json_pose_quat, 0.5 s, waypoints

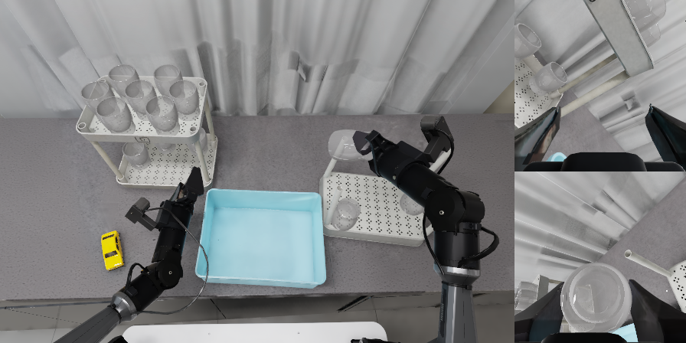R 378 -243 332, 84 28 -46, -21 -63 -75, 60. L 377 154 203, 99 -13 -5, -3 -54 84, 88. Camera 1 -8 852, 52 -1 -85, -2 -100 0
{"right": {"position": [0.378, -0.243, 0.332], "rotation": [0.321, -0.804, 0.290, -0.407], "gripper": 0.060}, "left": {"position": [0.377, 0.154, 0.203], "rotation": [0.369, 0.657, 0.305, 0.583], "gripper": 0.088}}

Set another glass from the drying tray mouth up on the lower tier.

{"right": {"position": [0.385, -0.106, 0.310], "rotation": [0.596, -0.669, 0.357, -0.265], "gripper": 0.049}, "left": {"position": [0.348, 0.001, 0.286], "rotation": [0.639, 0.609, 0.333, 0.330], "gripper": 0.093}}
